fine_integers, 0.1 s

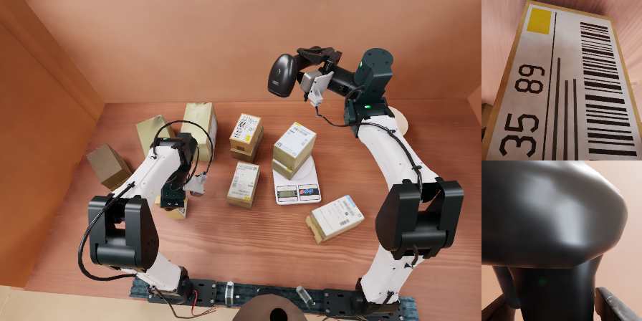R 532 -65 392, 54 84 7, 20 -21 96, 55. L 262 322 112, -16 46 -87, -97 -25 4, 83. Camera -3 3 822, 49 12 -86, 7 -99 -9
53198,-6543,39202,8314,18312,21366,5456,26168,32224,11207,-22085,17267,6076,8315

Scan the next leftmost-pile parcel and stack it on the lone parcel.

53207,-6532,39203,8305,18349,21362,1530,27247,32054,14103,-22705,16737,4747,5838
